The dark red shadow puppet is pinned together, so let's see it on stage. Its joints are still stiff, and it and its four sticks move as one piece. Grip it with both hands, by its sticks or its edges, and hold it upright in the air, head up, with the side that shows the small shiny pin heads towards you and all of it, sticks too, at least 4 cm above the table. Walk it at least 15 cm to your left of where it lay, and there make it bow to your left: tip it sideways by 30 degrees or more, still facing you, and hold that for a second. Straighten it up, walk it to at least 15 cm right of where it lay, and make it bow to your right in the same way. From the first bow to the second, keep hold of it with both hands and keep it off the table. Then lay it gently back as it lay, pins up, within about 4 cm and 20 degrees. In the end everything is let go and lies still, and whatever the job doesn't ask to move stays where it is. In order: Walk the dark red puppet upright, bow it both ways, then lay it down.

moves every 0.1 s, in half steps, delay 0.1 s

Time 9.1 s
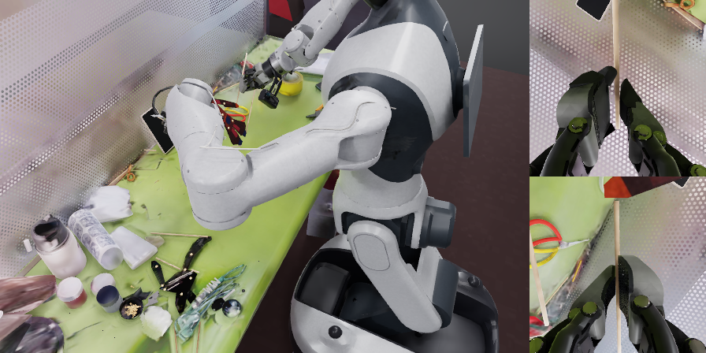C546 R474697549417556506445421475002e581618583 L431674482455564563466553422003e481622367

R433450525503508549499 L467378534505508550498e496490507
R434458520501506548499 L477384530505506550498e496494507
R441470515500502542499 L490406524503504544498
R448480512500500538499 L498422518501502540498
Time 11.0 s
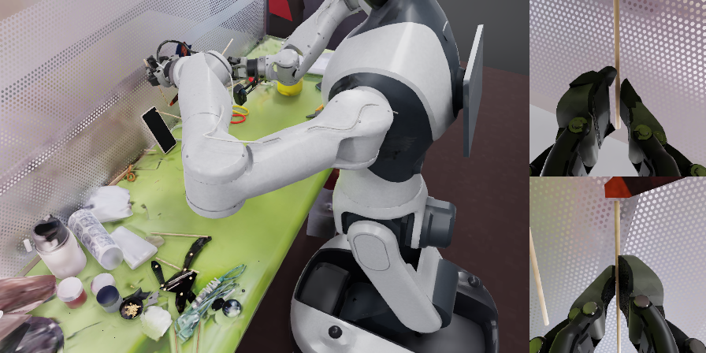C546 R455685555401510511487404475002e569629580 L425643489434534567441531426003e481618367

R460496454500496500499 L469496451500496500498
R444496435500494500499 L456496431
R425490412500492500499 L440494407500492500498
R417490399500492500499 L432496392500490500498
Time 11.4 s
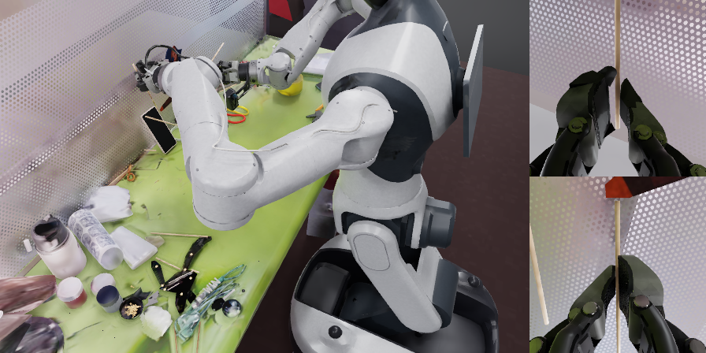C546 R445684543401511508488404475002e560630575 L418642477432533566442531424003e486618360

R418486400503492499499e430526450 L430500389504490498498
R423484403506492499499e437524449 L433504391505492496498
R443474429515494495499 L444522404514494492498
R459464449524496491499 L453540412523494489498
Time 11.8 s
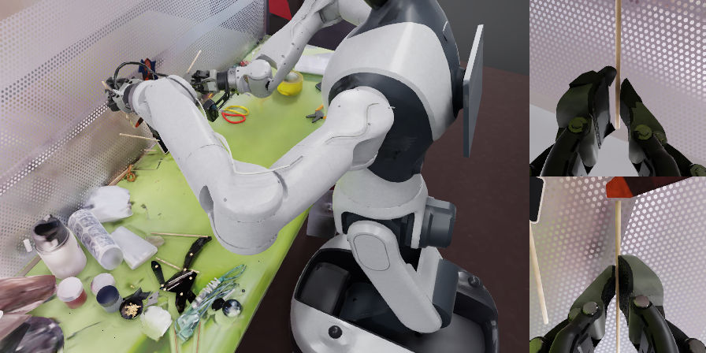C546 R431681526401513504487406469002e548631567 L406642457431531565446536424003e494619351

R477450469533496488499 L464566429533494485498
R488442481542498486499 L474582439539496482498
R494440482544498485499 L481594451542496481498
R494440480544496482499 L484600457542496481498
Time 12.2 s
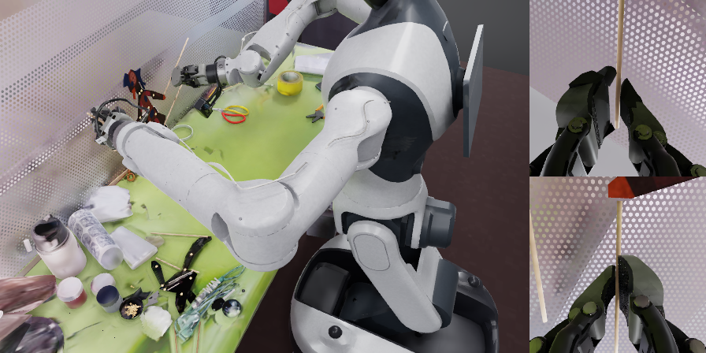C546 R427669523403523510476423441002e543620562 L400657445433517572453565440003e498623348

R495448478540498485499e492448479 L490594470537498483498
R494456475533498488499e490460478 L492584479531498484498
R495470481521498492499 L495562485521498489498
R495478485513498494499 L498544492511498493498e493524507
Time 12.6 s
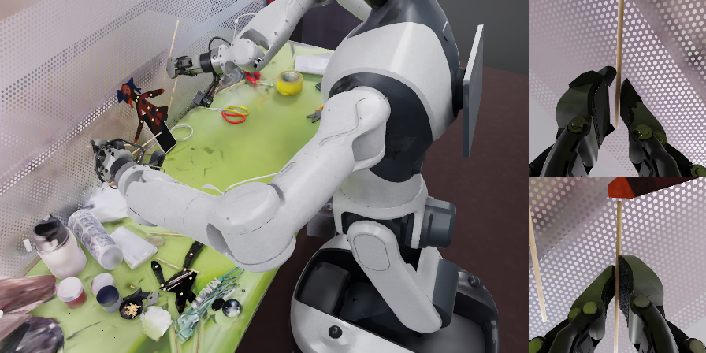C546 R427663520405528514471438427002e542613558 L399669441433508574459579454003e496626350

R498490492507498497499 L499522497505500496498e499518502
R499496494 L501510498
L502504501
L502504501
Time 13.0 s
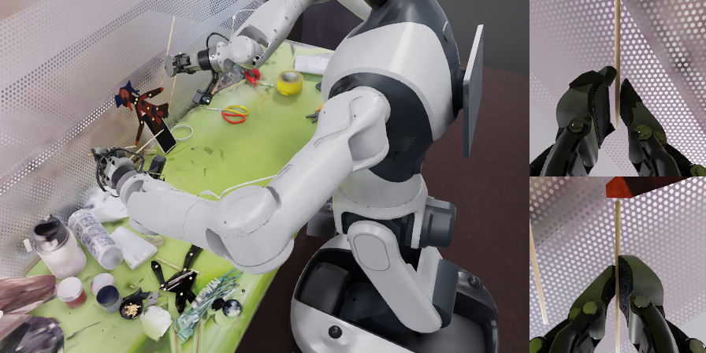C546 R426661519405529515470440425002e541611557 L398672441433508574460580455003e495628350

L502504501
L502504501
L502504501
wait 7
R502506501494500501499 L501490503494500501498
R502510504491500504499 L502480504491500504498
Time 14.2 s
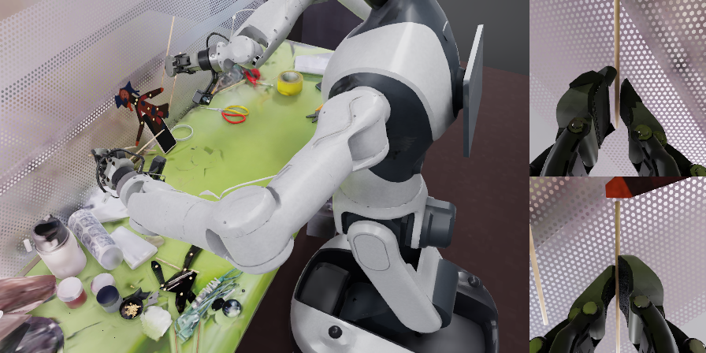C546 R426662519405529514471440426002e542612558 L398672440433509573461580454003e496628350

R505524510479500508499 L505452510480502509498
R507536516469500512499 L508434514471502513498
R507548519461502514499 L512412526464502516498
R508554517457502516499 L515404533459502517498
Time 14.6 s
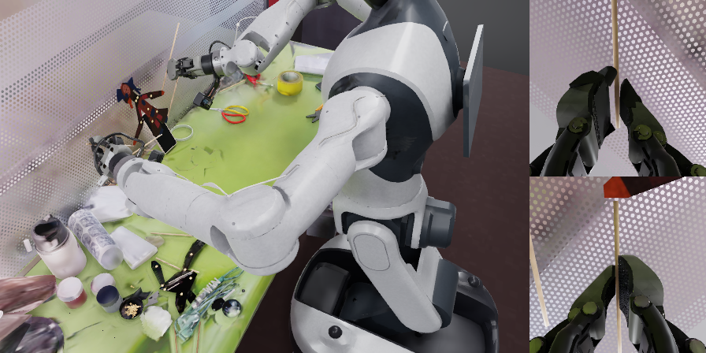C546 R427668521403523509476424439002e543619561 L399662442431519570456566439003e498625348

R505554515455502517499 L519402545458504519498
R504556512455502517499 L524408552458504519498
R515546528463502515499e526570523 L531424571467504515498
R524534545471504513499e538556530 L536438586474506512498
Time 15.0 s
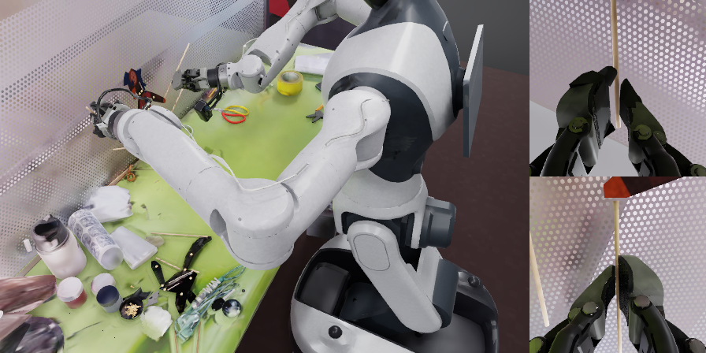C546 R429678524401513503486407465002e547631566 L402645452429531563449539423003e496622350

R541514575481506507499 L543456606483508508498
R555500597492508502499 L548468617492510505498
R563488614497508501499 L552476626498510503498e443506566
R566482621499508502499 L552480629500510500498e444508576
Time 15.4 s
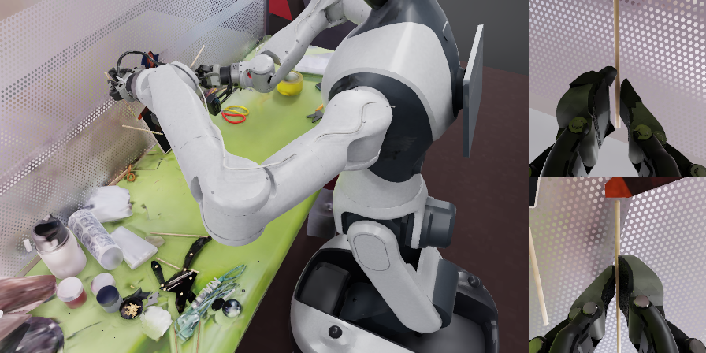C546 R440679544401510507488404475002e562635576 L412637477431534564444531423003e484620363

R570482623500510500499e609498551 L554484630501510498498
R570480623500510500499e613502542 L552486629500510500498
R572478624499510502499 L554484630500510500498
R572478624502510501499 L554484630500510500498
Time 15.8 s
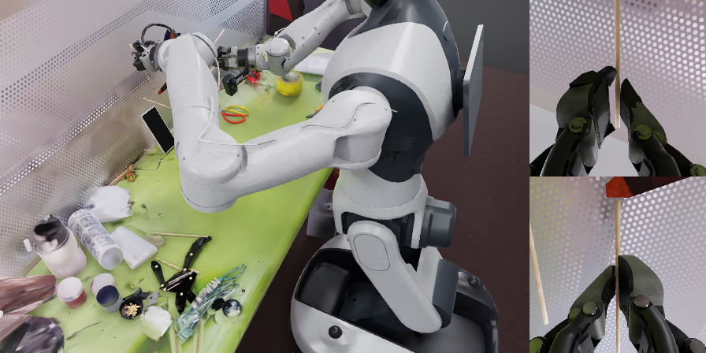C546 R452677564401511512486404475002e580633583 L421635499434534568440531426003e476620379

R570476623502510501499 L552482629500510500498
R570476623501508503499 L552484629500510500498
R567480616498508503499 L552482626499508502498e490468611
R564484610498508503499e580510496 L550480620496508502498e502458612
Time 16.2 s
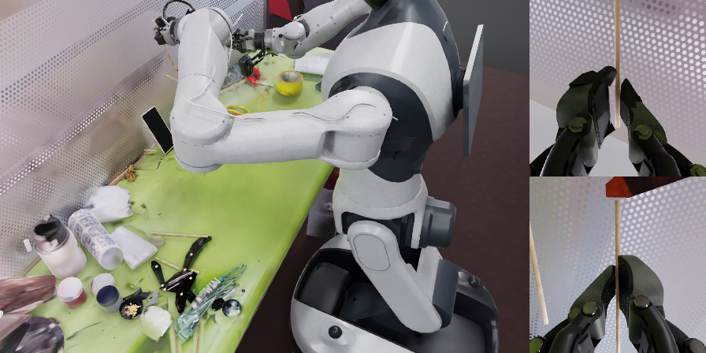C546 R467673591402511518485404477002e598632585 L432630528439534572435531430003e472615403

R548498582488508509499e550516495 L547468607485506509498
R534514559480506513499 L545460594477504514498
R514534523471502520499 L547452581469502521498
R500544500465502523499 L545450572462502524498
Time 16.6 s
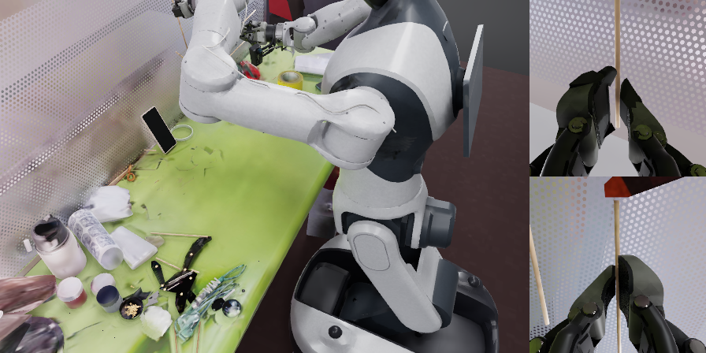C546 R473676600402504520494401491002e603635584 L440622544438538568431515429003e477603422

R487552483462500524499 L544456569458500526498
R483552478461500525499 L545460572457500528498e612406611
R482542475465500523499 L542470566462500524498e615434604
R481532474469500521499 L536476555466498521498
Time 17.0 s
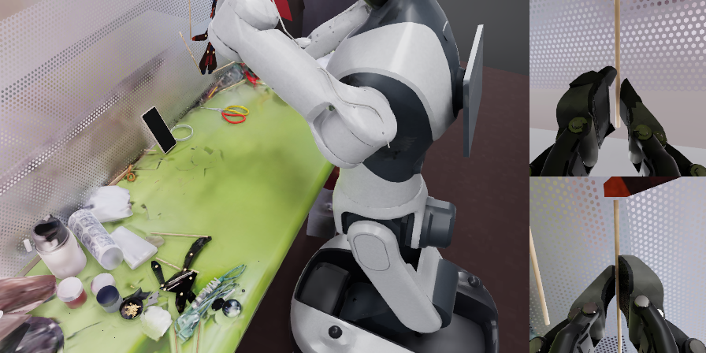C546 R471686596402493521511403520002e596642584 L449614559431544558430482430003e493588442

R484518483479500515499e486544489 L524486538477496514498
R489510491488500509499e497538489 L516494524486498510498
R497502498495502504499 L504500509493498503498
hold
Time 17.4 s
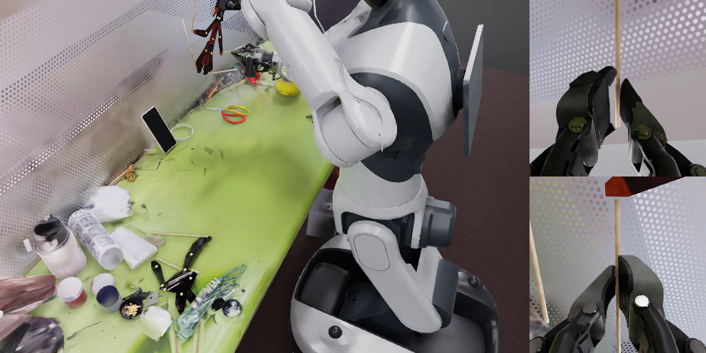C546 R469690593403489522517406530002e593648582 L453612565427545552433469433003e506585453

R498494503 L498502496
R500494504 L498502496
R500494504 L498502496
R500494504 L498502496
R500494504 L498502496
R500494504 L498502496
R500494504 L498504496
R500496504 L498504496
R500496504 L498504499
R500496504 L498504499
R501498503 L498504499
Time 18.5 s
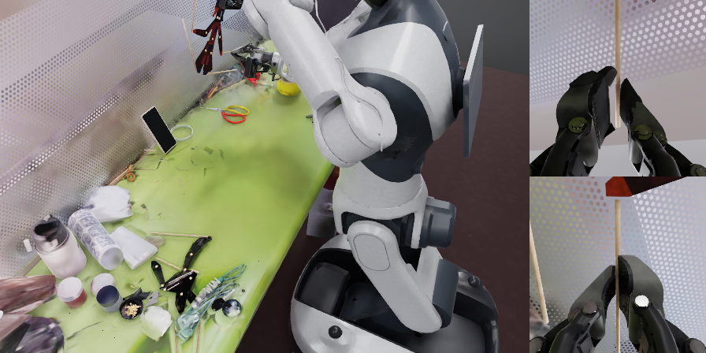C546 R469689593403489522518406530002e592648582 L452612565427545551433469432003e506585453

L499506497
L501506498
L501504498
L500504500
L500504500
L500504500
L501506498
L501506498
L501506498
R497496498503498499499 L494508487502500497498
R494494494507498497499 L487510475505500496498
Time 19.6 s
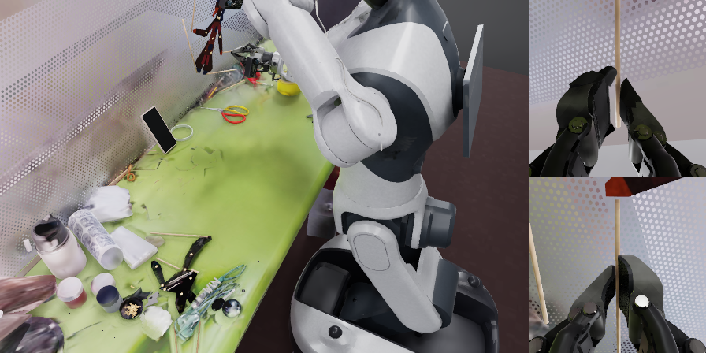C546 R469689593403489522517406530002e592648582 L452612564427545552433470432003e504585451

R490494482513498494499 L473518445512498491498
R485496472518496490499 L461530422517496487498
R479494461521494485499 L448542397522496483498
R475492456525494482499e502496501 L444548388525496482498
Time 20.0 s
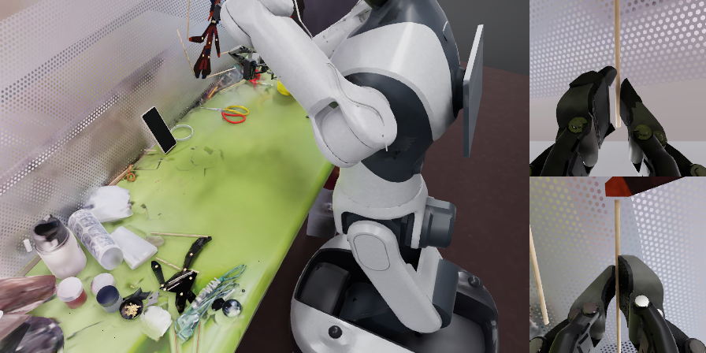C546 R466688589402493519510402517002e592646583 L445616550429543556433483428003e492585435

R474490451527492484499e500498500 L444554381528494482498
R476490452526494485499 L448556383528494482498e436550367
R473490448527494484499 L448562383528496482498e453556367
R470488446528492485499 L448562383527494484498
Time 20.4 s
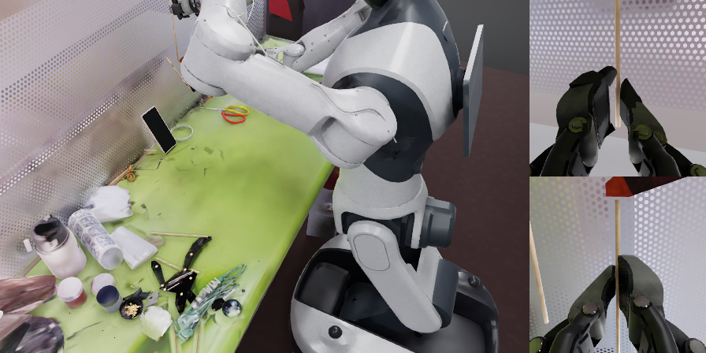C546 R460686580401502515498400497002e590645583 L434626527432539562435506424003e478595409

R471490444527492484499 L450568387528494482498
R473490441525492482499 L453572389526494481498
R491498443519492477499 L464578402521494473498
R508504446515494472499 L473580418515494467498
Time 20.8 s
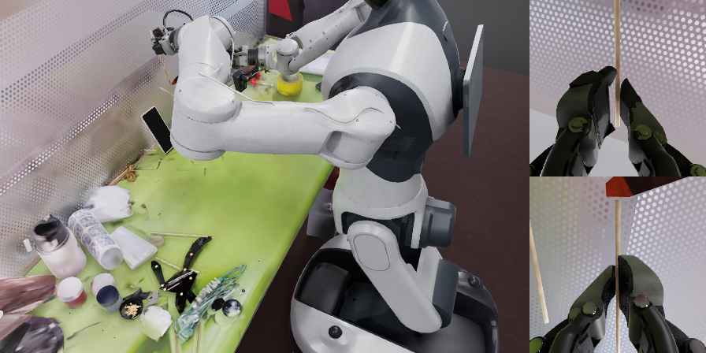C546 R456684570402514511484403479002e588641583 L425640506435537566440529425003e475608387

R535516451509494463499 L492588436508494460498e513528445
R554528454501494456499 L506596448502494454498e511520462
R569540456498494454499 L525608452498496454498
R572546455496494453499e531494503 L533616450496496453498
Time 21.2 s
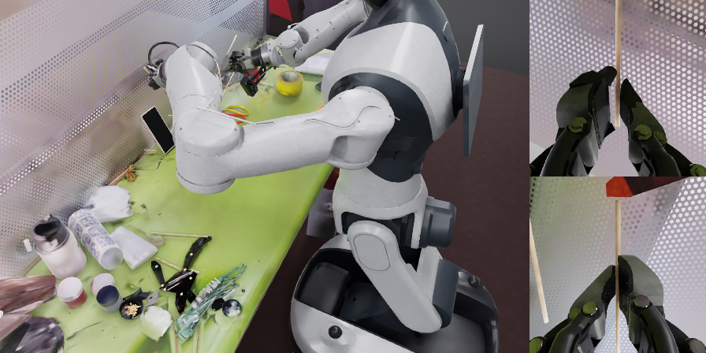C546 R466690561410542509457413475002e591637584 L425658495446553565455548424003e477615377

R572556453493492454499e523500500 L543622449494494452498
R569558453492492455499 L549620448493492454498
R568566455491490457499 L556622448492492455498
R564566457492490460499 L559618450491492457498
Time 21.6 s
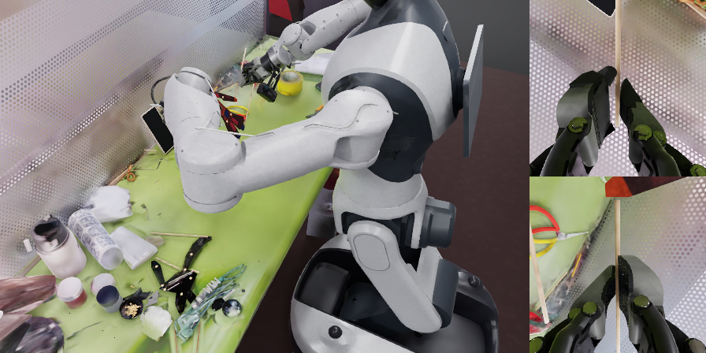C546 R480702552428569502432430476002e594636585 L435682484464571560477556420003e478620372

R566572458490490459499 L564618450489492458498
R564574457489490458499 L564618450489492458498
R561578458489490458499 L565616448486490458498
R560580457487490457499 L566616449486490458498e504540498
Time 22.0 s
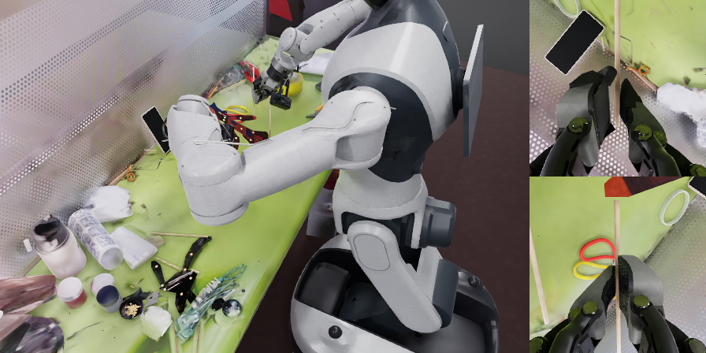C546 R493716545452587492416451476002e591637584 L448705475484584553499553415003e479626371

R560586457483490455499 L567614452482492456498e500542507
R558588459482490453499 L566612454483492455498
R553584464481492455499 L560602460481492455498
R550582465479492454499 L555596464479492454498
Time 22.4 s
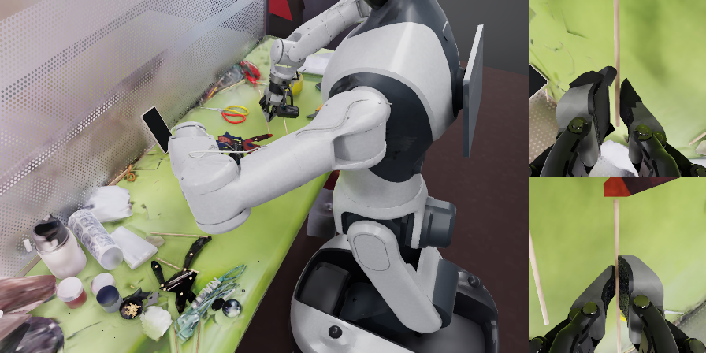C546 R504732537482596478406476475002e581639582 L461727466510590542519539410003e478633374

R537572474481494458499 L539580475482494461498
R529562480484496462499e421502475 L526568481483496466498
R518550485488498474499e432494477 L514552490488498478498
R509540494495498485499 L505542496491500488498
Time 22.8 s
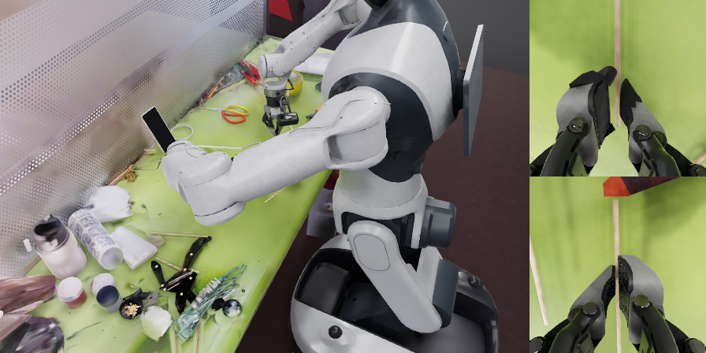C546 R510744534506594467404497474002e570642579 L468741462531590532529523407003e476639382

R506534494498498492499 L499534497497500493498
R506532494 L499530497
R509526494e472488488 L501522498e495500516
R509522494e470480488 L501518498e495496516
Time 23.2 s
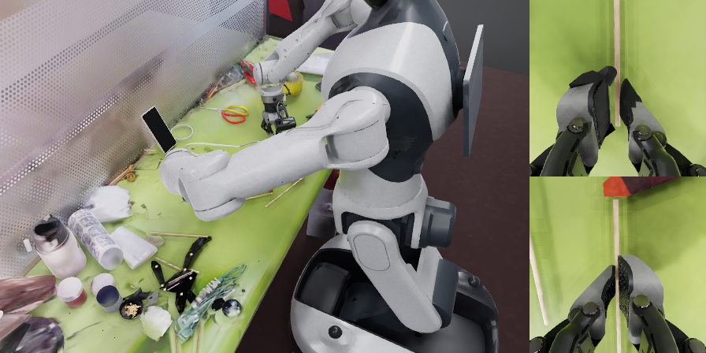C546 R510749534509594466404500474002e564642576 L468747461534589531530521407003e475642386

R504512498 L497508501
R502508497 L494504501
R505506496 L496502502
R505506496e489490495
